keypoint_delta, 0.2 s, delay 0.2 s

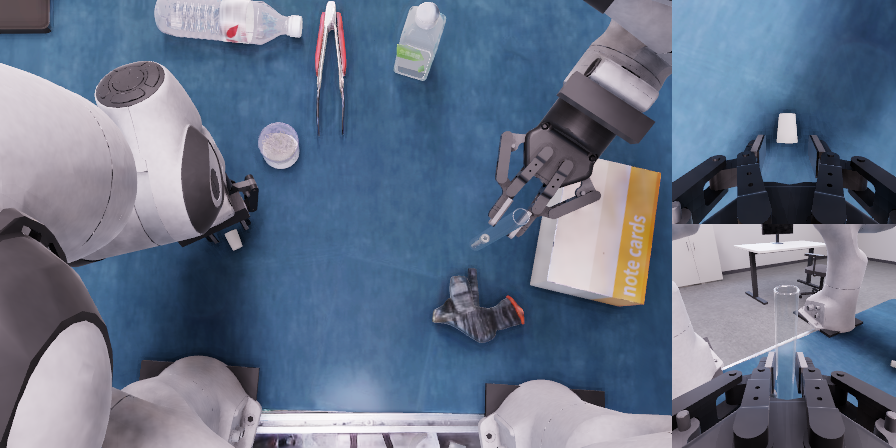R 205 643 131, -56 35 -75, -81 0 59, 17. L -161 823 153, 12 96 -25, -91 0 -42, 40. Camera 846, 0 98 19, 100 0 0

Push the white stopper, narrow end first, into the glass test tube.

R500500500486500511514500490 L500500499536501517463501484
